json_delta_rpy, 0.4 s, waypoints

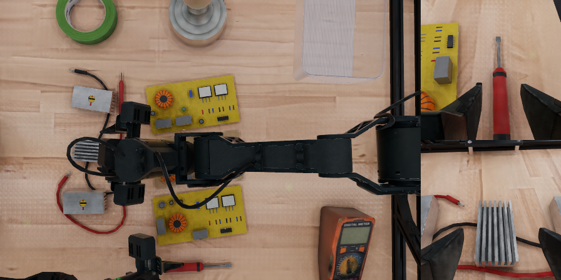R -8 168 64, 6 83 -55, 100 -7 0, 65. L -245 28 55, 3 -76 -65, -100 -4 0, 33. Camera -4 -11 704, 3 -4 -100, 1 -100 4

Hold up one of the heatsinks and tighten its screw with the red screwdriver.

{"right": {"position": {"x": -2.2, "y": 24.3, "z": -40.4}, "rotation": {"roll": 1.4, "pitch": 0.1, "yaw": 0.6}, "grip": 0.73}, "left": {"position": {"x": -1.8, "y": -28.2, "z": -42.3}, "rotation": {"roll": 0.0, "pitch": 0.0, "yaw": -0.1}, "grip": 0.35}}
